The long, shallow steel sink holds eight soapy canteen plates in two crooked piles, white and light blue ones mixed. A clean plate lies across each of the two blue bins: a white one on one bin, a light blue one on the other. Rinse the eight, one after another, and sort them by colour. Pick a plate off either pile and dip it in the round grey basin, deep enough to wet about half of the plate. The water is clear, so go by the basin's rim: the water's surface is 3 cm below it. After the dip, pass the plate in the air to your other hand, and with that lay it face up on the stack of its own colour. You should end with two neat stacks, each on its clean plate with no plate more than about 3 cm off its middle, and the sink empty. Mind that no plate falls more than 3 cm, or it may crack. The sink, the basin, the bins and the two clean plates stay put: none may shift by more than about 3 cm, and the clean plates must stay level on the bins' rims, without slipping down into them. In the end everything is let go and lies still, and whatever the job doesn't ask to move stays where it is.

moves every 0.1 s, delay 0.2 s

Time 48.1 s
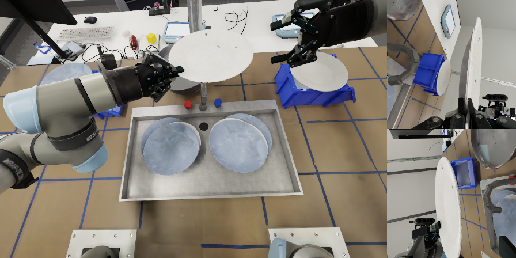C566 R545571334407535506534593486087 L493577323579528554514405528005

R478508502500501499460
R477508501500501499471
R478508501500501499484
R482506501500500500484
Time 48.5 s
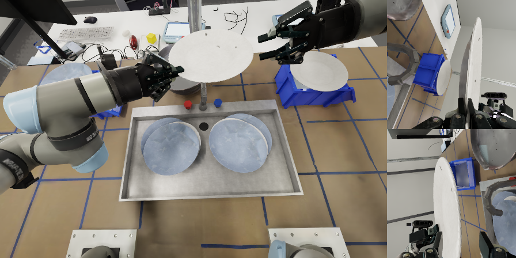C566 R541574335407536506535593486047 L493577323579528554514405528005

R486505500501500500493
R489503500
R491503500500500500469
R492502500500500500469
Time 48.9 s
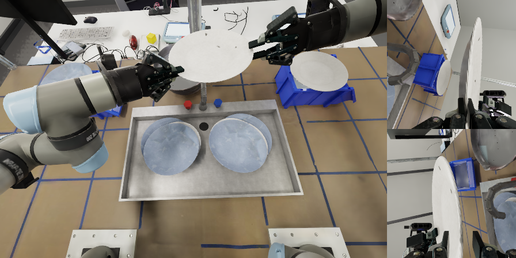C566 R536575335407536507535593487031 L493577323579528554514405528005

R494501499500500500469
R496501499
R498501499500500500481
R499500499500500500495
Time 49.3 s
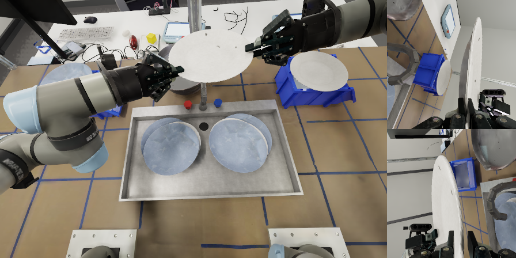C566 R535576336407536507535593487005 L493577323579528554514405528005

R499500499500500500495
R499500499500500500495
R499498499 L500499500500500500525
R499496499 L500497500500501500525
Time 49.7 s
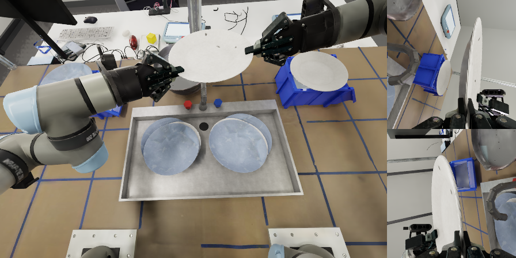C566 R535576336407536507535593487005 L493577323579528554514405528005

R499496499 L500497500500501500525
R499496499 L500497500500501500525
R502493501 L497492499500500500521
R506490503 L495488497500500500505
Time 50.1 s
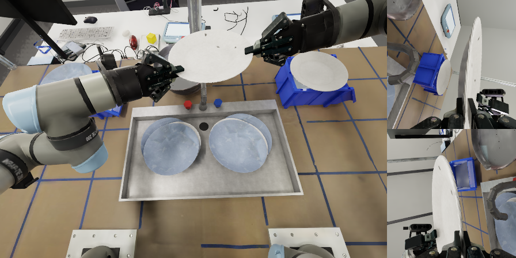C566 R534576335407536506535593486005 L493576323580528553514405528025

R508488505 L493484496
R510486506 L491481495
R511486507 L490479494
R511487508 L490479494
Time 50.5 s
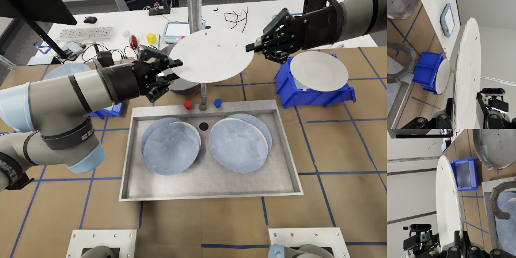C566 R535573336407536506535593487005 L492573322580528553514405528030

R509490506 L492483495
R507494505 L495489497
R505497503 L497494498
R503499502 L498497499
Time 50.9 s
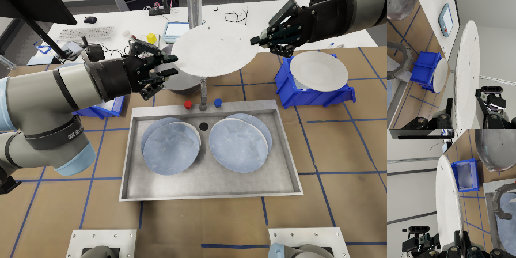C566 R537570337407536506535593487005 L490569321580528553514405528030

R502500502
R502501501
R502501501
hold
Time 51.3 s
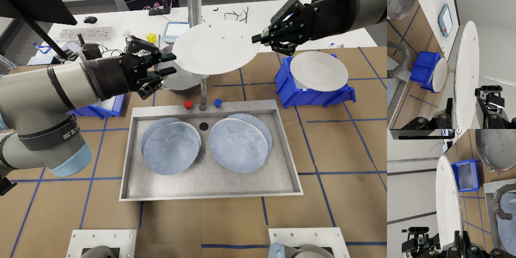C566 R538570338407536506535593487005 L490568321580528553514405528030

hold
hold
hold
hold
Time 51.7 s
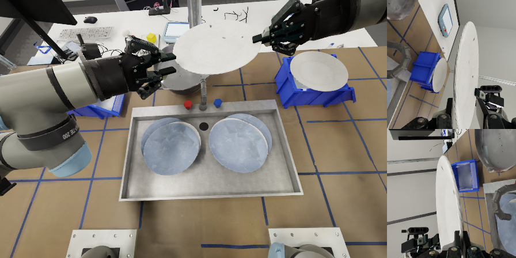C566 R538570338407536507535593487005 L489568321580528553514405528030

R510505507500502500495
R541519527501506500495
R589539551502512501495
R584537547502511501495
R629556561504516501495
R603545545503513501495
R647565551504518501495
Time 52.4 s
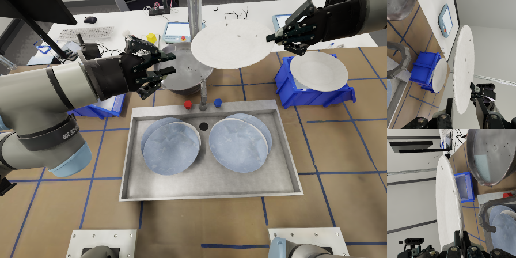C566 R556578348408535515533593485005 L489568321580528554514405528030

R617551537503514501495
R589539526502510501495
R624555523503514501495
R598544516503511500495
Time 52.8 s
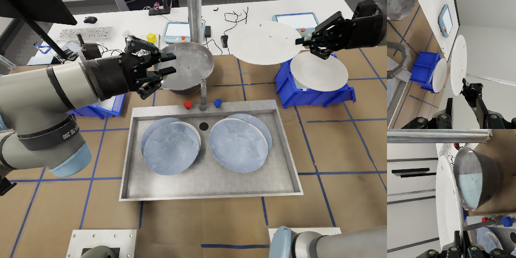C566 R586591360410534528530594483005 L489568321580528554514405528030

R643565512504517501495
R614552507503514500495
R639565499504517500495
R605550497503513500495
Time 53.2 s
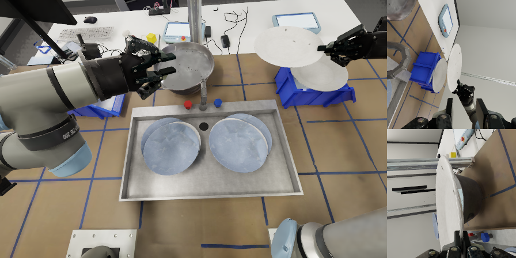C566 R613603364413532538528594483005 L489568321580528554514405528030

R611554490503513500495
R593546488503511500495
R569534490502508500495
R545522493501505500495
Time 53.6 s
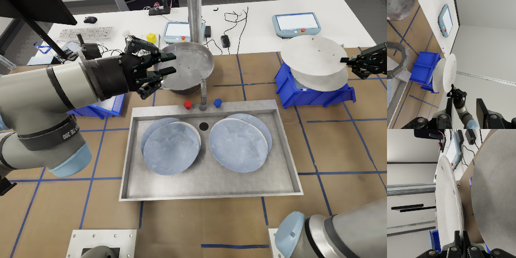C566 R640616363418531549526595482005 L489568321580528554514405528030

R524512496501503500495
R512506498
R505503499
R502501500
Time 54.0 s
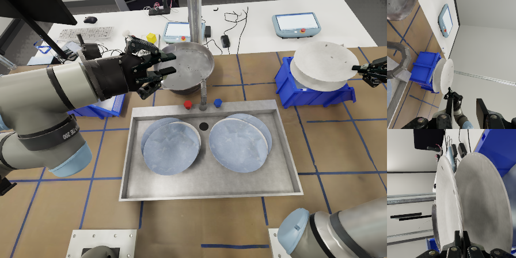C566 R651621361420531552525595482005 L489568321580528553514405528030

hold
hold
hold
hold
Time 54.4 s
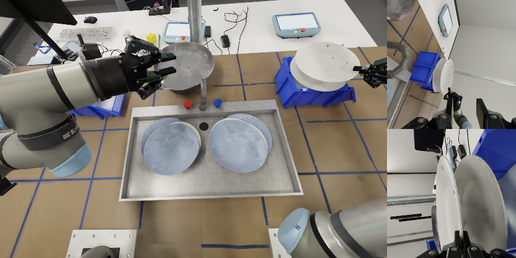C566 R652622361421530553525595482005 L489568321580528553514405528030

R499506501
R499512502
R499517503
R498521504
R498522504
R498519503
R499516502
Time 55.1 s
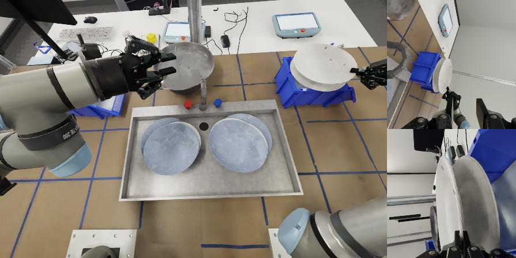C566 R652626362421530553525595482005 L489568321580528553514405528030

R499511501500500500514
R499508501500500500512
R499505501500500500512
R499503501500500500512
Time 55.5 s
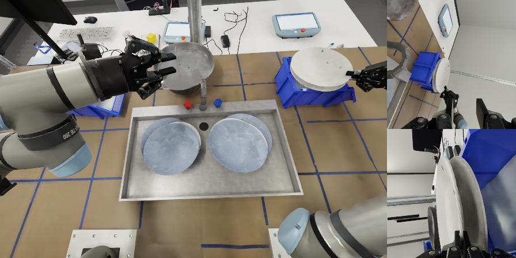C566 R651629362421530553525595482005 L489568321580528553514405528030

R499503500496500495500
R499502500493500490500
R504501496492500488500
R510497493492500488500
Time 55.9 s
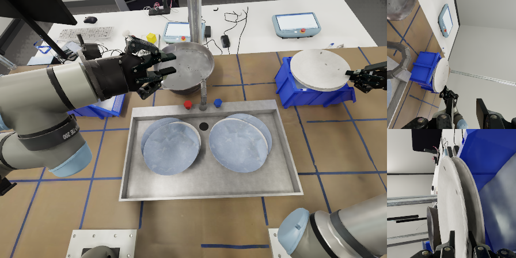C566 R651631362421532553526595481017 L489568321580528553514405528030

R514496491493500489500
R516495490494500491500
R517495489495500492500
R516494490496500493500
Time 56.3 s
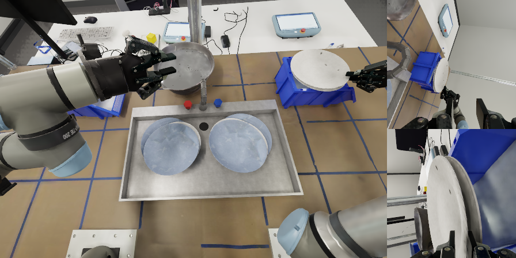C566 R653631361425543550535590475017 L489568321580528553514405528030

R514489492497500495514
R513484493498500496514
R511480494499500498514
R511477494500500498514
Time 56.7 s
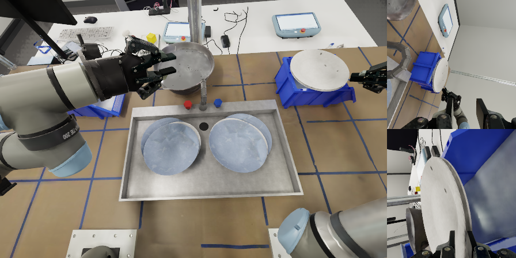C566 R657630359427548548539587472017 L489568321580528553514405528030

R510475494
R509476494
R507481496
R505487497
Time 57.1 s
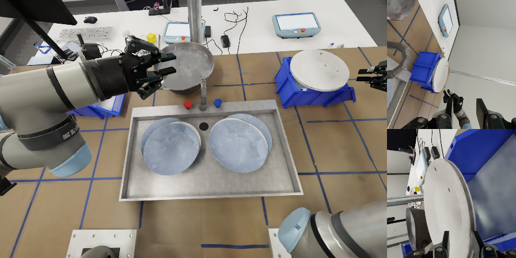C566 R659625357428549548540587471031 L489568321580528553514405528030

R503491498
R502494499
R501495499
R501496499
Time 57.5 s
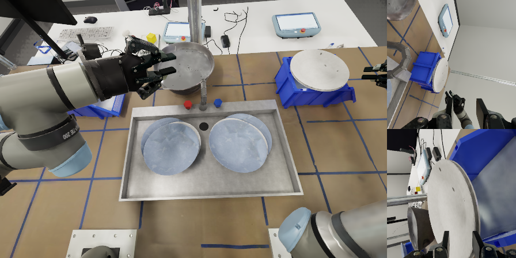C566 R660623357428549548540587472031 L489568321580528553514405528030

R501497499
R501498500
hold
hold
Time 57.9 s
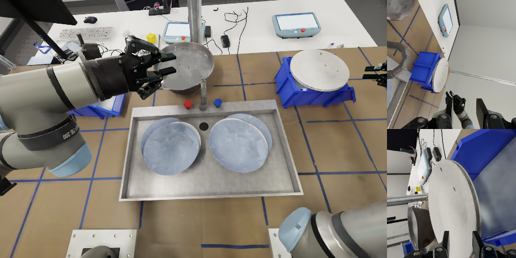C566 R660622356428550548541587472031 L489568321580528553514405528030

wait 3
L499500502
L495499505500499501500
L489498510499498503500
L481497516498496505500
L473496521497495507500
L465495524496494509500
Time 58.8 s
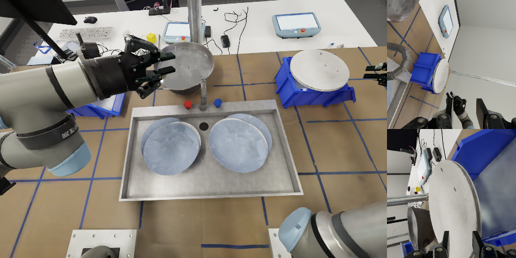C566 R660622357428550548541587472031 L488568322579529554515405528030

L458495526495493511500
L452494525494493513500
L447494522492493514500
L443493517491494515500
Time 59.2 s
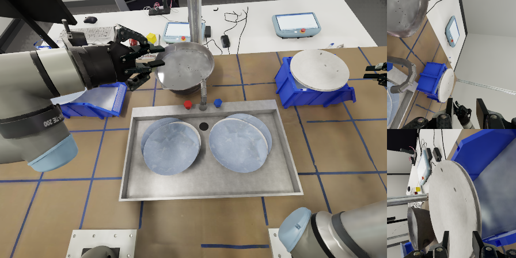C566 R660622357428550548541587472031 L479567328573537557521408532030

L441493510490494516500
L440492503490495516500
L441492495489497516500
L444491488489498515500
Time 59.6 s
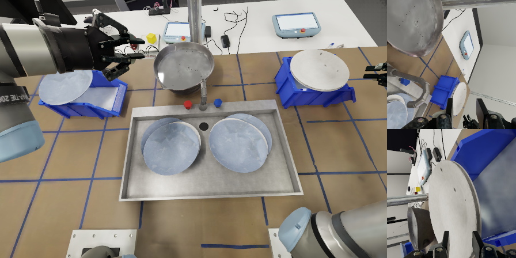C566 R660622357428550548541587472031 L466565332565550557530414541030

L447491482488499514500
L452491476488500513500
L458491473489501512500
L464492471490501510500
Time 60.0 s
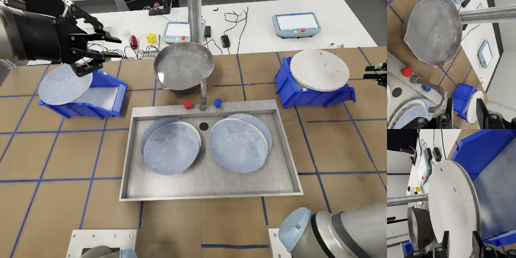C566 R660622357428550548541587472031 L452564329557563553540422549030

L470492473491502509500
L477493476493501507500
L484495482494501505500
L490496488496501503500
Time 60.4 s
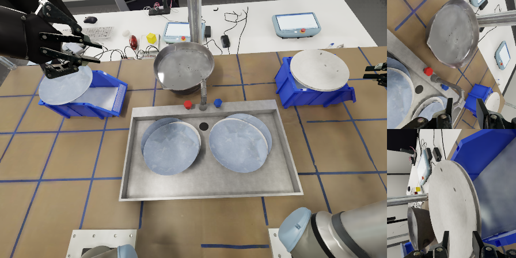C566 R660622357428550548541587472031 L444562323552572547547430555030

L494498493
L497499496
L498499498
hold
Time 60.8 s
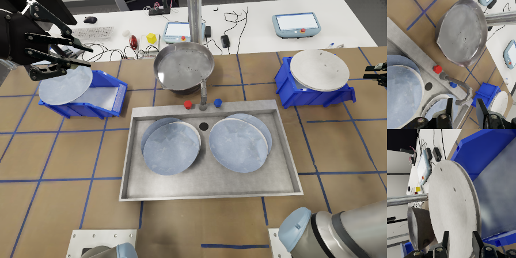C566 R660622357428550548541587472031 L442561320550574544549433556030

hold
hold
hold
hold
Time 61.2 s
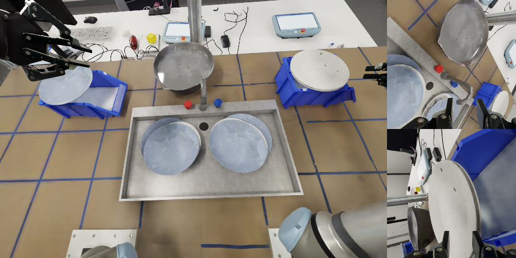C566 R660622357428550548541587472031 L441561319550575544549434557030

hold
R495500500499499500500
R482500501497498499500
R461501502493496497500
R436501502489494494500
R412501500485492490500
R391502497482491486500
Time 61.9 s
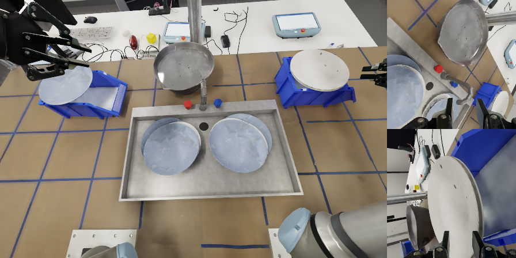C566 R655622357427552545542585470031 L441561320550574544549434556030

R376502492481491482500
R401502492485493485500
R395501487486495482500
R390500481486497480500
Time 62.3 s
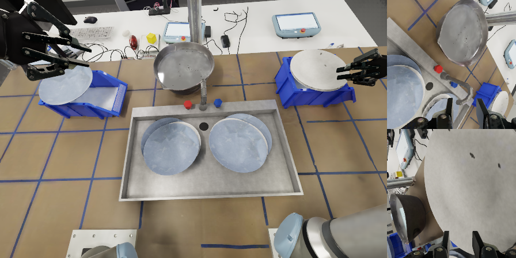C566 R628623356431566530554574461031 L441561320550574544549434556030

R380499474487499476500
R374496467489502474500
R403496473493503479500
R406493469497505479500
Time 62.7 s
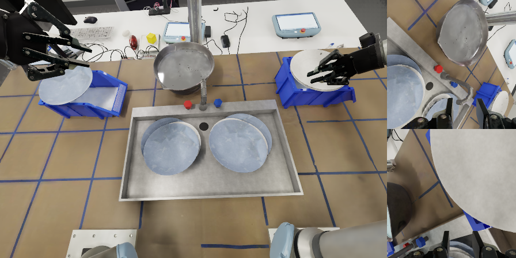C566 R602623351443580520567559455031 L442561320550574544549434556030

R411491466500507480500
R410488462503509480500
R413485459505511481500
R421483459507511484500
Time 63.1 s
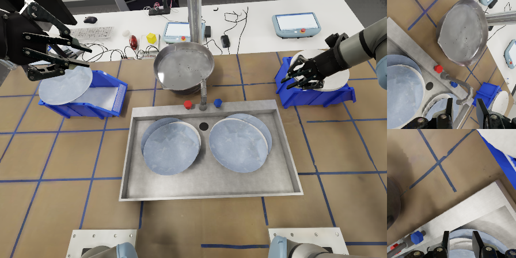C566 R579622344459589520574545450031 L442561320550574544549434556030

R433483462508511487500
R446484467508510490500
R461488475507508493500
R476491484505505496500
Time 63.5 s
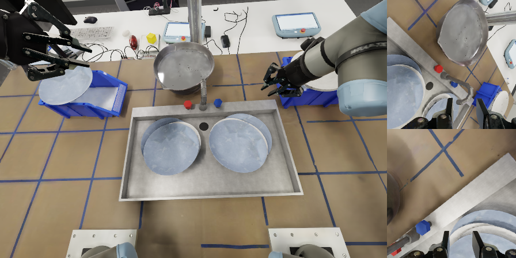C566 R560618334473592527575538446031 L442561320550574544549434557030

R486495491503503498500
R493497495
R497498498
R499498499
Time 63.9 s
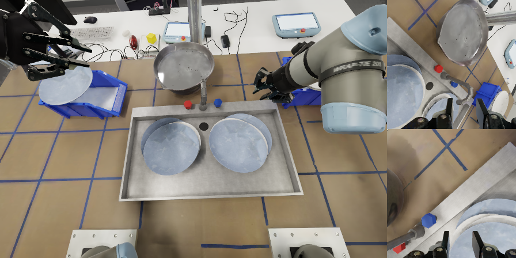C566 R555617330478592532574537444031 L442561320550574544549434557030

hold
R497501499
R488506497501501500500
R474513493501502500500
R457522487502504500500
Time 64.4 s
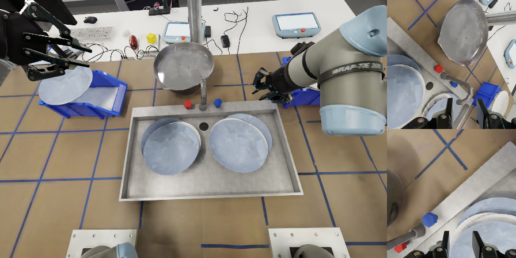C566 R554617330478592532574537444031 L442561320550574544549434557030

R440531479502506500500
R425539470503508500500
R413543459505509501500
R405546448506510503500
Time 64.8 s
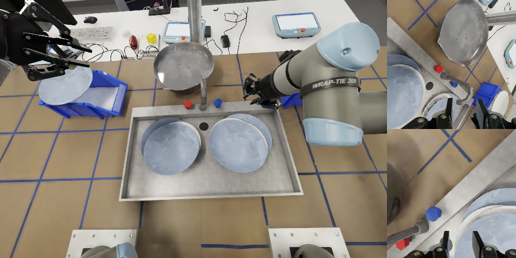C566 R543622326479591535572538442031 L442561320550574544549434557030

R402546436507511505500
R402544424508512508500
R426533438506509507500
R430530431506509509500
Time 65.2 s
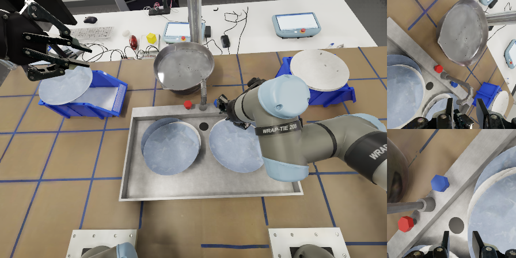C566 R520632314480589541566543438031 L442561320550574544549434557030

R435527426506509510500
R437526418507510512500
R441524412506510514500
R450520413506509515500
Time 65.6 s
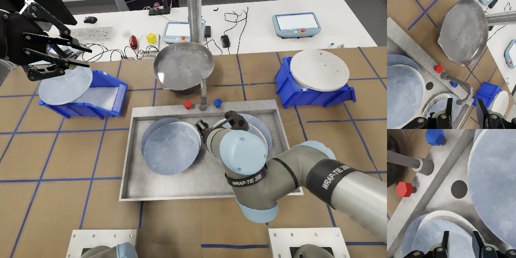C566 R503639297477585548557552436031 L442561320550574544549434557030

R460516420505508514500
R470512433504506512500
R480509450502504509500
R488506468501503506500
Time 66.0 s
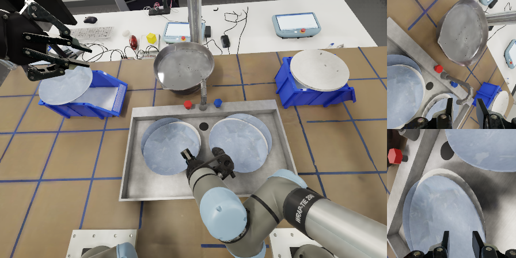C566 R491643277471579554546561435031 L442561320550574544549434557030

R493504481500501504500
R497503491
R499502496
R499502498
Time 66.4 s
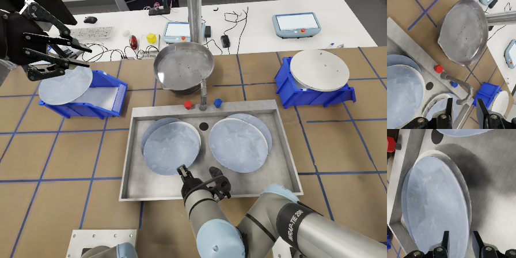C566 R488644269468577556541564435031 L442561320550574544549434557030

R500502499
hold
hold
hold
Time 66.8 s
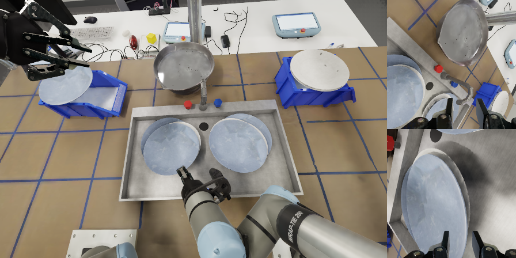C566 R488645268468577555541564435031 L442561320550574544549434556030

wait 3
R498504504
R496509507
R494513510
R493516512
R492518513
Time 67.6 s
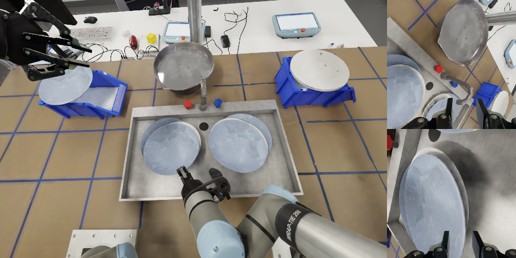C566 R487646269468577555541564435031 L441561320550574544549434556030

R492518513
R492518512
R493516511
R494513509
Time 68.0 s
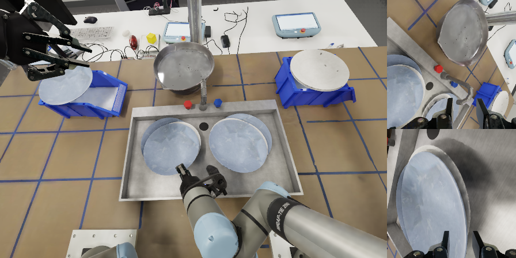C566 R486651272468577555541564435031 L441561320550574544549434556030

R495510508
R496508506500501499470
R497506505500501499470
R498504504500501499470
